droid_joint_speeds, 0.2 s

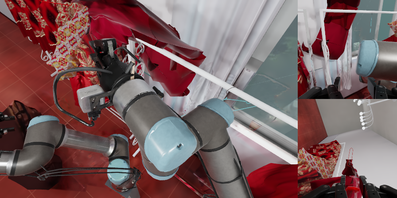R joints 155 -93 48 -127 -93 104, 118 279 2042, 47 87 -13, 26 0 97, 29. L joints 36 -133 -15 -189 77 -5, -91 705 1598, 70 -60 -38, -65 -76 0, 54. Camera -127 -2 2360, 48 26 -83, 48 -88 0

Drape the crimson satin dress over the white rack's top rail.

[-0.01, -0.01, 0.03, -0.03, 0.04, -0.02, 1.00, 0.00, 0.00, 0.00, 0.00, 0.00, 0.00, 0.38]
